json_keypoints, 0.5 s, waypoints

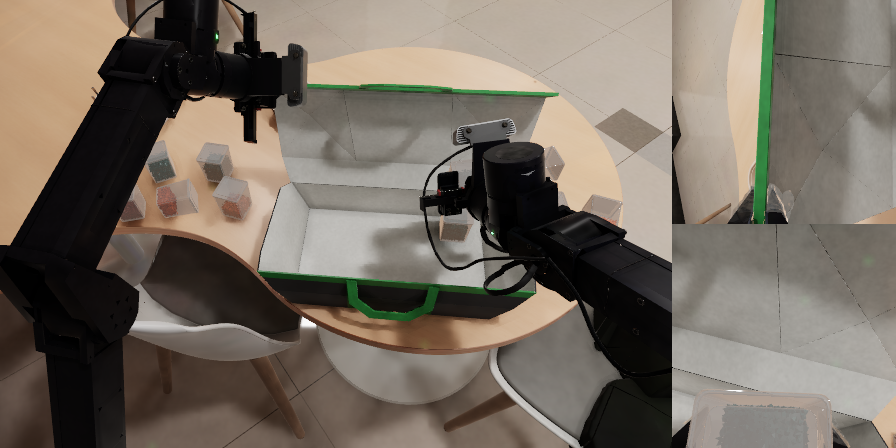R 444 -168 187, 86 9 -50, 12 -99 2, 50. L 563 103 267, 58 -55 -59, -68 6 -73, 5. Camera 0 -1 704, 57 4 -82, 2 -100 -4
{"right": {"points": [340.4, -178.9, 247.1, 439.4, -133.7, 185.9, 447.6, -202.7, 187.6]}, "left": {"points": [493.3, 169.4, 338.1, 554.7, 103.6, 257.7, 571.7, 102.1, 275.9]}}

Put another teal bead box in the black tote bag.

{"right": {"points": [371.4, -96.0, 191.3, 459.9, -75.2, 108.2, 456.0, -130.1, 108.6]}, "left": {"points": [493.3, 169.3, 338.2, 556.4, 103.3, 259.7, 570.1, 102.1, 274.2]}}
